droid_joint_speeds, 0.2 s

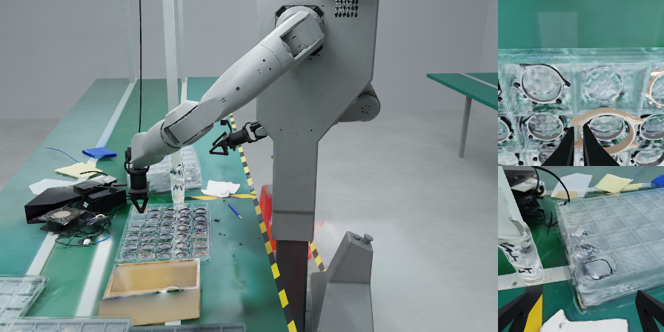R joints 46 -5 -3 122 -6 -9 0, 335 -253 176, 92 0 -40, -1 -100 0, 89. L joints 54 35 -92 -77 138 29 -59, 550 134 62, 0 0 -100, 15 -99 0, 7. Torso joints -157. Base. Camera 33 1865 875, 7 -94 -34, -100 -7 0

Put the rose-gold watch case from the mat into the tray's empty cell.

[0.00, 0.00, 0.00, 0.00, 0.00, 0.00, 0.00, 0.01, -0.11, -0.10, 0.23, 0.19, -0.14, 0.12, -0.04, 1.00, 0.000, 0.000, 0.000, 0.00]
